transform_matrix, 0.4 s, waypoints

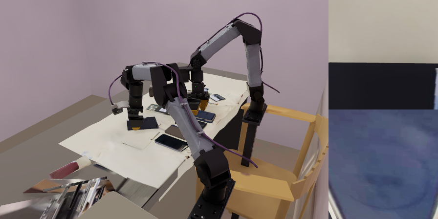R 234 -153 25, -21 23 -95, -2 -97 -23, 88. L 451 73 15, 9 6 -99, 64 -77 1, 85. Camera -134 864 600, 42 -77 -47, -88 -48 0
right matrix: 0.978 -0.016 -0.207 0.234 0.033 -0.973 0.228 -0.153 -0.205 -0.230 -0.951 0.025; gripper: 0.088
left matrix: 0.764 0.639 0.093 0.451 0.637 -0.769 0.058 0.073 0.108 0.015 -0.994 0.015; gripper: 0.085

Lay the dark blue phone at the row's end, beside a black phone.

right gripper: 0.087
left matrix: 0.760 0.638 0.120 0.448 0.638 -0.769 0.042 0.073 0.119 0.045 -0.992 0.051; gripper: 0.063
